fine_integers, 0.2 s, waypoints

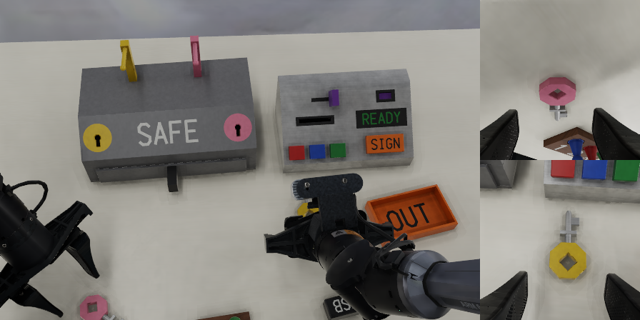R 321 -82 49, 67 5 -74, 7 -100 -1, 57. L 235 248 55, -28 -38 -88, 80 -59 0, 57. Camera -16 37 729, 55 -2 -84, -4 -100 0
32104,-8197,4868,-28998,-1001,-11122,5658,23538,24759,5493,25459,12870,-6414,5653

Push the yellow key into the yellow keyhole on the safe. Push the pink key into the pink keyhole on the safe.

33310,-8200,3802,-28992,-1045,-11121,5596,23193,24014,4202,25461,12882,-6409,5556
